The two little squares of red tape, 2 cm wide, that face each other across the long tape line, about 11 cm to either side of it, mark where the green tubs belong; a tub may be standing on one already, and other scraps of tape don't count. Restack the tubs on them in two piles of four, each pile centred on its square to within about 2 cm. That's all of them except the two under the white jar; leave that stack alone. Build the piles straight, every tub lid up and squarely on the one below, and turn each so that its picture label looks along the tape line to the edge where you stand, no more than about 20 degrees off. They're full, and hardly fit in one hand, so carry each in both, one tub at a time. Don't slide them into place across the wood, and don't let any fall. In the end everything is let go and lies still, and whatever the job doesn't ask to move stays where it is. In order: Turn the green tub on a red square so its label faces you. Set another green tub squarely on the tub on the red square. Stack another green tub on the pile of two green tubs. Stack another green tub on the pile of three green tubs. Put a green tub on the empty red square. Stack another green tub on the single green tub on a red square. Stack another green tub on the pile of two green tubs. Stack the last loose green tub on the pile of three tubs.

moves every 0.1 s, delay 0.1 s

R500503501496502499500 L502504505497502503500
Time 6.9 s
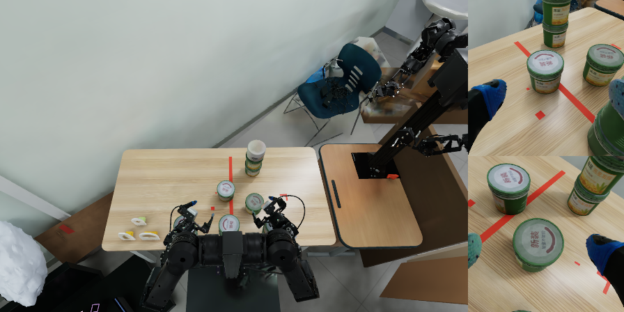C560 R535783351452545575577481561095e567752258 L473777344556526579581499442095e436749252

R500505502492505497500 L503510510494504505500
R498510505485509494500 L508517521490508510500
R497515506479512493500e498518525 L512527528485511514500
R497519508474515492500e494526540 L514536536484513517500e487521569
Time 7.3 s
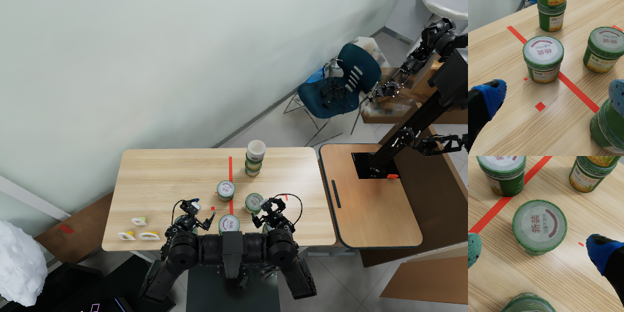C560 R536789350463562569582486556095e566755262 L475783349558542570577499436095e433753261

R497524509471516491500 L514543540484515519500e496518578
R495525510471517494500 L511552539486515519500
R497529508471518495500 L510556537488514516500
R497531504475519497500 L508556530489511514500
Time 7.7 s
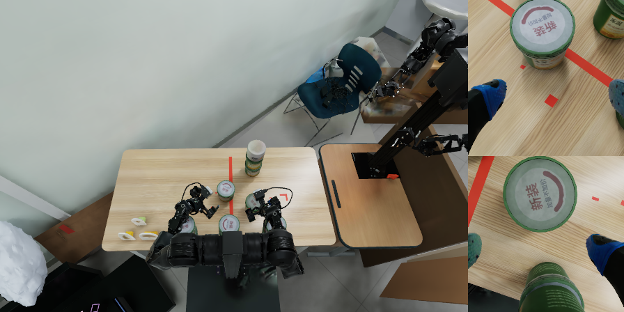C560 R535799351487590542592495539095e560765279 L480802363556569546562501422095e432760288

R497531500479519499500 L506551526491510512500e522495555
R497526497486515500500e493502518 L504536519494507508500e514491543
R498520497492511500500e499500510 L499525513496505507500
R499511499496505499500 L498512507498502504500
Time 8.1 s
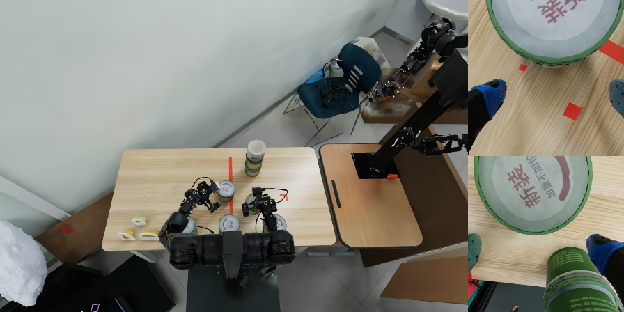C560 R533811350496598518599501515095e553768290 L483821373550582529551500414095e440760307

R501504501 L500504502
R501499503
R501499502
R501499502
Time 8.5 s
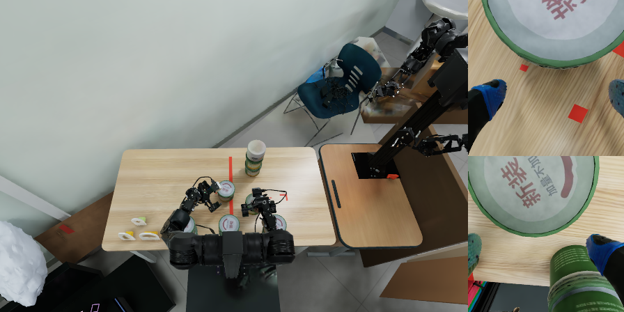C560 R534812350497599517599500514095e553768291 L483822373549582529551500414095e442759310

R501499502
R501499502
hold
hold
hold
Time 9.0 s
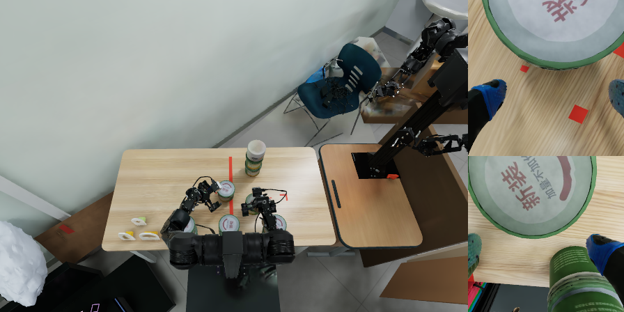C560 R534812350497598517599500514095e553768291 L483822373549582529551500414095e442759310

hold
R498504506
R497508511
R495510512
R496510511 Le493494505
R498506507500500500471e504498507 Le493494505
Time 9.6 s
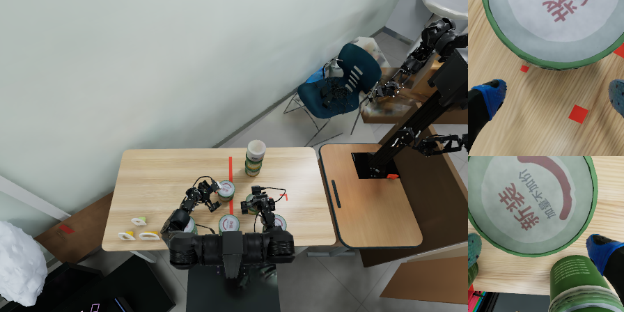C560 R533815354498598517599500513095e552768294 L484822373549582528550499414095e442759310

R498501503500500500471e505498503 L496500501
R500500501501499500478 L497500501
R500500500501499500478
R500500500501500500478
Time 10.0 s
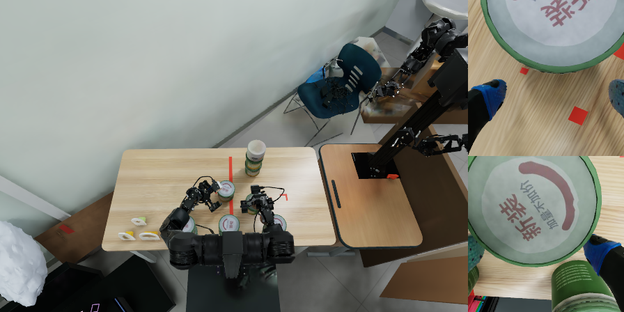C560 R532816355498599517599500513088e552767296 L483822373549582528550500413095e441758311

hold
hold
R501499501500495500490
R502499501500490500490
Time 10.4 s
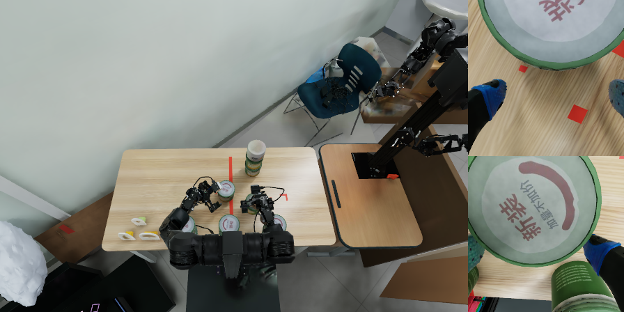C560 R532816355498598517599500514088e553767296 L483822373549582528550500413095e440758311

R505499500500480500490
R506499501500473500490
R507499503500468500480 Le495494505
R507499505500466500481e527486514 Le494493506
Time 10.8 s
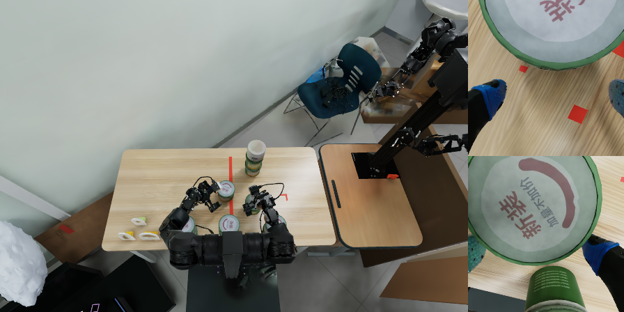C560 R535816356493598516590500543086e558765297 L483822373549582528550499414095e440758311

R507499506500468500481e525485516
R506499506500470499490
R504500505500478500490
R503500503499485500490
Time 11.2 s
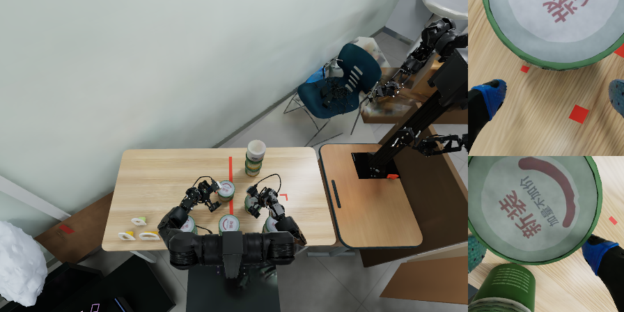C560 R537816358486598512563500578085e566761302 L483822373549582528550500414095e439756312

R502500502500493499514e513489510 Le495493505
R500500500500498500510e513488508 Le495492506
R500500500500499500508 L498500501
hold
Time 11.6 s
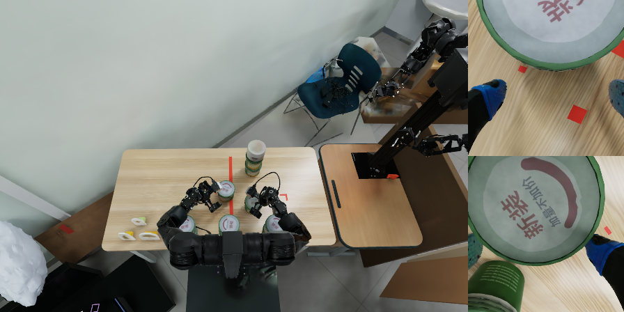C560 R537816358484598510555500584093e570757305 L483822373549583528550500413095e438755313

R506495497
R510491493e516488498
R507483495501502500500e518486498 L499499499
R500479498502504501500 L498499499
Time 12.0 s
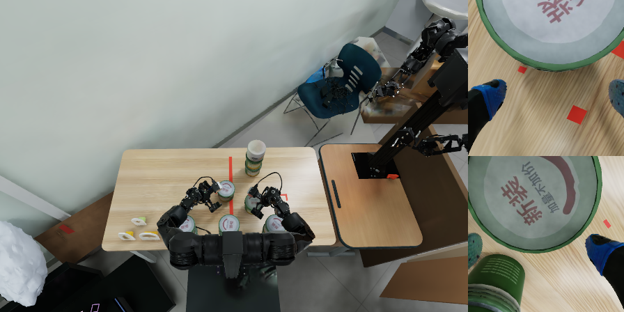C560 R540813356484598510557500582093e573755305 L483822373549583528550499414095e437754314

R482476507505505506500 L497498498e493493503
R472478511508505509500 L498497497e492492503
R455486517513507514500 L495496498
R440492521516508518500 L495494498
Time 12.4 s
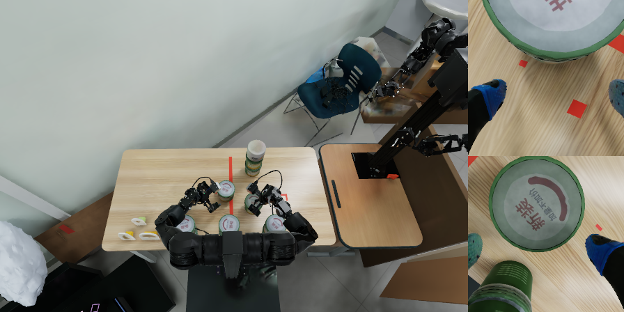C560 R532805360477595521563498578093e574754304 L481822372549583528551499414095e435753314

R439501517515508518500 L496495497
R445507516514509516500 L496495497
R460512508509507511500 L498496498
R474512503505505507500 L498497499
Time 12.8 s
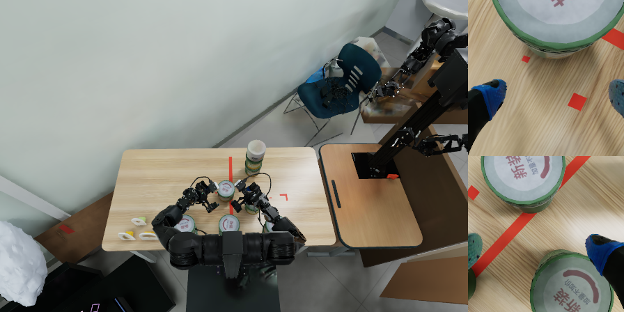C560 R507805369458578546573499569093e564761302 L480819371549583528550500414095e433751313

R489507501502503503500 L499499499
R495504498
R499502499
R499501499
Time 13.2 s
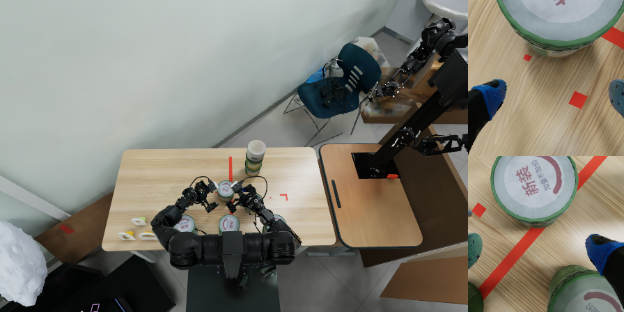C560 R505807369457576549574499567093e561763301 L479819371549582529551500414095e432751313

R499501499
R499501499
R499501499
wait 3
R496505503
R492510508
R487515513
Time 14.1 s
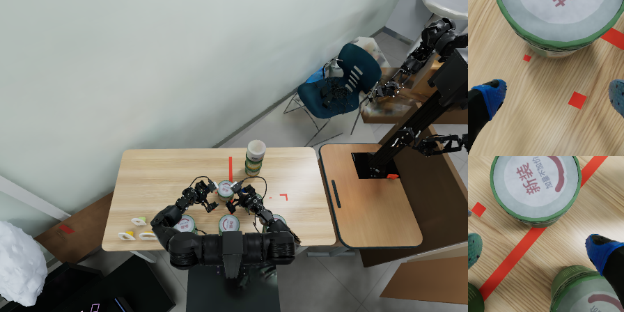C560 R503810369457577548575500566093e559764302 L479819371549582529551500414095e432751313

R484517519
R487515516
R491511512
R497505507500499500472
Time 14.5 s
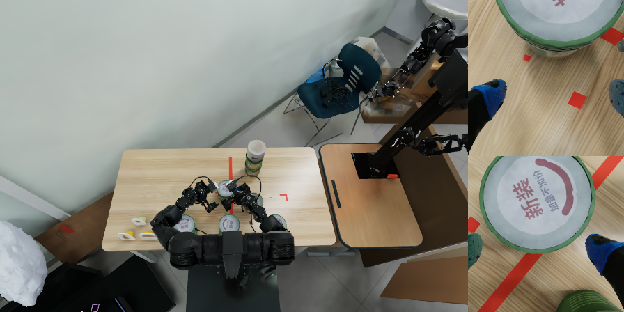C560 R498815375457576548575500566093e553764306 L479819371549582528550500414095e432751313

R498500503500499500472
R499498501500499500484
R499498502500499500485
R499498502500499501485
R499498502
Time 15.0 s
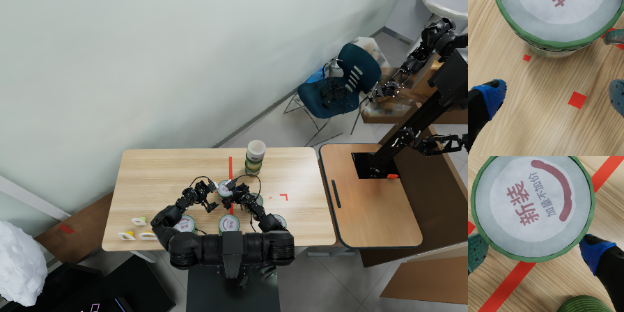C560 R498816376457577548574500567082e552764308 L479819371549582528550500414095e432751313

hold
R500498501500496500490
R500497501501492500490
R502498502500484501490 L507506503
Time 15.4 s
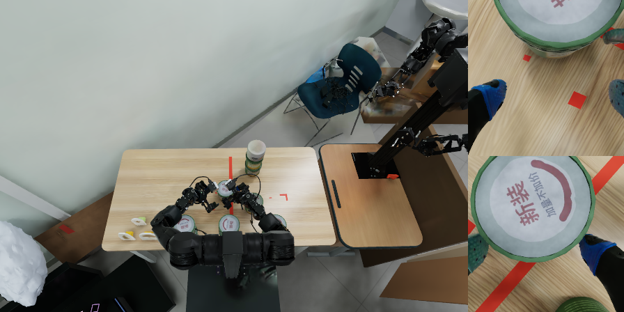C560 R498816376456577546572500569082e552763309 L479819371549582528550500414095e433751313

R503498504500478501490 L514512506
R505498507501476501490 L525521511
R505499507501476500490 L529526517
R504499506500483500490 L523521514
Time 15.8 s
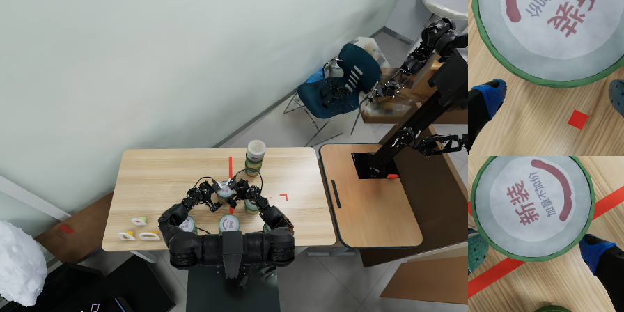C560 R499816376443577530547500588082e554760316 L486825374549582528551499414095e440754316

R504500506500489500490 L514515509
R500500504501495501490 L504508506500499500466
R499499502e502494506 L501503502500500500466
Re503496504 L501500501500501500479
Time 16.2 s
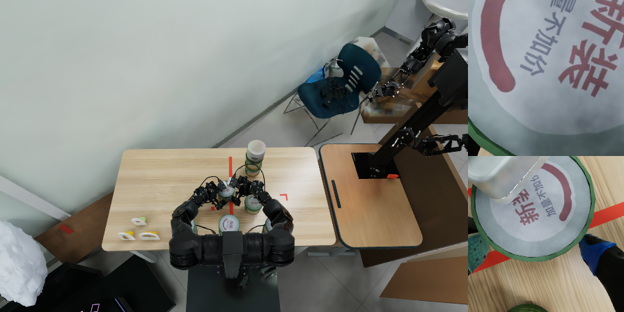C560 R500816378440577521533500594082e554756321 L491830378549582529551499414083e451755321

L502499500500501500480
L502500500500501500480
hold
L502499500
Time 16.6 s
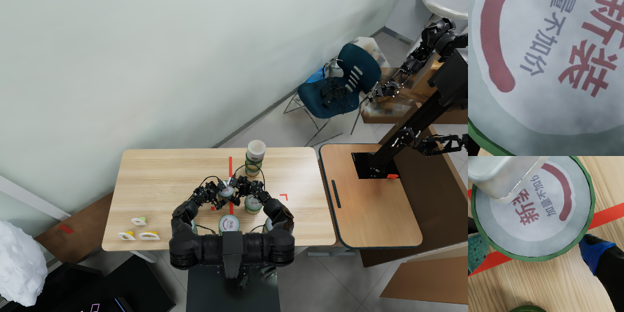C560 R500816378440577522534500594082e554755322 L491830378550582529551499414083e451755321

R500493500 L502492499
R500485500 L501485500
R499479501 L502479501
R499476504 L502477504
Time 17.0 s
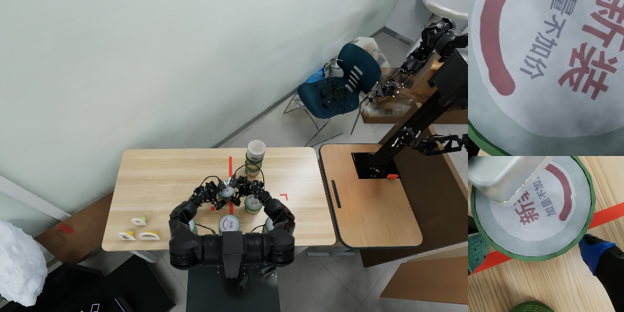C560 R500814377440577520533501594081e556755322 L491828377548583527550499414083e448755321

R498484503e509492505 L502485503
R498492503e506493505 L501492503
R499495503 L501496503
R498495503 L502496503
